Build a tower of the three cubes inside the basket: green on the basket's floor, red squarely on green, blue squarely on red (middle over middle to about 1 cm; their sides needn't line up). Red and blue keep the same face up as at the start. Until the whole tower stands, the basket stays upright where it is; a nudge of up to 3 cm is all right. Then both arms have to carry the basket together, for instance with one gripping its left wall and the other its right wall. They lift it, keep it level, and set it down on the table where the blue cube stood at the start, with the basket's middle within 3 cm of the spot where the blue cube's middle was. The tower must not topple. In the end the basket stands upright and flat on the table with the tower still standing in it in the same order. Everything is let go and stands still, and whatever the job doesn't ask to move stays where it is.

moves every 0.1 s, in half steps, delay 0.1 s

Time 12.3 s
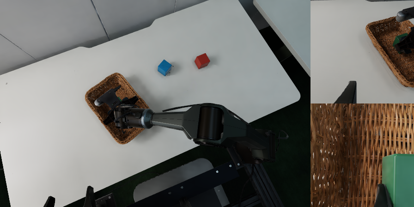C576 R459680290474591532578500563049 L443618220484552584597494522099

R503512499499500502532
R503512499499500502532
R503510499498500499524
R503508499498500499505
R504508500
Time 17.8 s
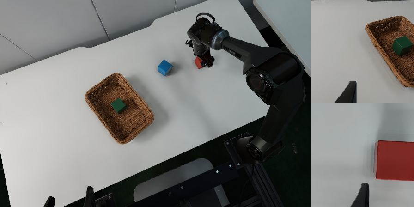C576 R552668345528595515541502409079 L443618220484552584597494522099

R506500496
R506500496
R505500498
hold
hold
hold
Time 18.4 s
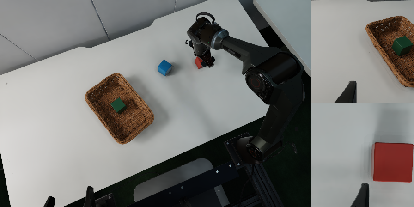C576 R553668344530594514540501408079 L443618220484552584597494522099

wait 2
R502522505
R505542510500502500500
R509562516
R512572520502502501500
R514568518
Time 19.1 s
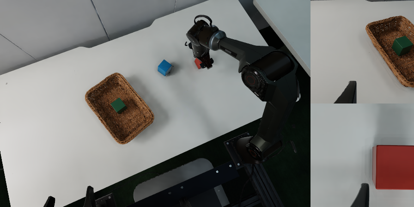C576 R554675345530595512538500408079 L443618220484552584597494522099

R518562514
R515548510
R512538509
R507522505
R503512503
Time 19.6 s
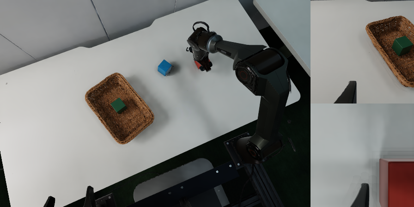C576 R557685347530595512537500407079 L443618220484552584597494522099

R502506501502498501460
R502504501502498501460
R502504501502496501460
R502502501500496500477
R502502501500498500477
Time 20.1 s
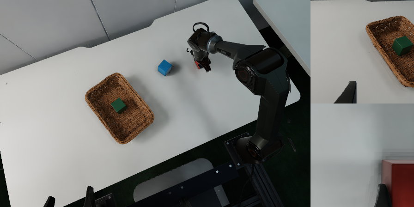C576 R557686348530595513537501407049 L443618220484552584597494522099

R502502501500498500477
R502478501
R503454499
R493432497500494500490
R481412495500490500490
R458416486498478499490
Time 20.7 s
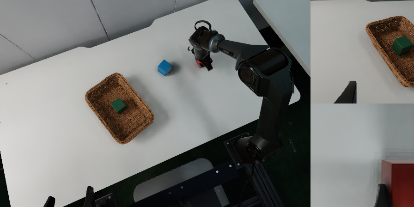C576 R558681347530594513539500408049 L443618220484552584597494522099

R438424478496470500490
R423440467495460502490
R418450463495458502490
R419458460495456502490
R423466455494454500490
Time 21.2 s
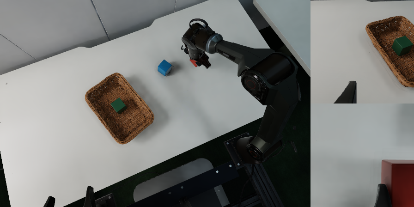C576 R546671343527595518559498419049 L443618220484552584597494522099

R425470449492454499490
R424474447494454500490
R425476445494452500490
R424478447496452500490
R421480450495452502490
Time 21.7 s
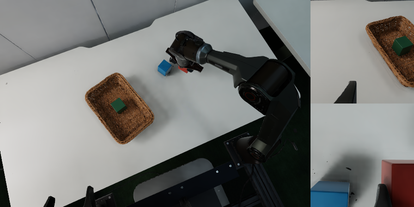C576 R532669334522595521582493443049 L443618220484552584597494522099

R418480453497452503490
R415478454499452504490
R415478454500452506490
R412478455500454506490
R412476455502454507490
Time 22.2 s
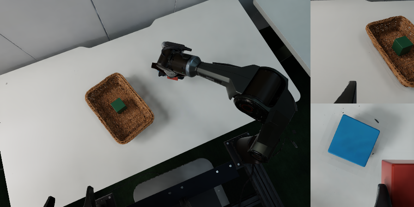C576 R518668324516596524596491473049 L443618220484552584597494522099

R410474456502454507490
R410478456502454507490
R411478454502456507490
R411484452502456507490
R414484451502456507490
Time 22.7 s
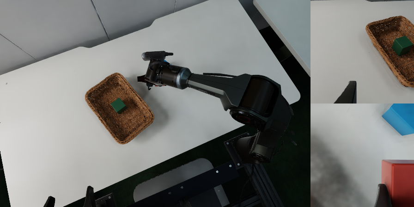C576 R503666315506596528600493504049 L443618220484552584597494522099

R412484450502456507490
R412482450503458508490
R413482449503458508490
R413482447503460508490
R413480447503460508490
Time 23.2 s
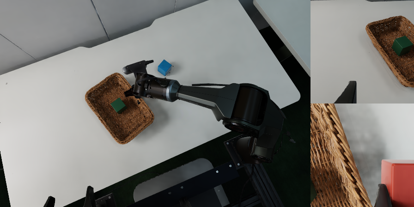C576 R488665306496596529594494533049 L443618220484552584597494522099

R437482463502472507490
R441482464502476507490
R445482465503478508490
R443482465503476508490
R455482472502482507490
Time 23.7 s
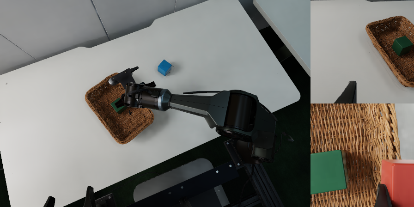C576 R478665299489595529587495550049 L443618220484552584597494522099

R460482476502484507490
R463482479502486507490
R464482477502486507490
R464482477502488507490
R465482480501490509490
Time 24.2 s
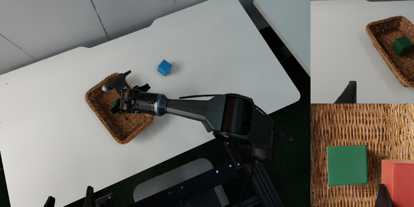C576 R473664296485594529582495558049 L443618220484552584597494522099

R467482481499490508490
R469482481500490506490
R469482481500490506490
R474484483500492506490
R480484486500494506490
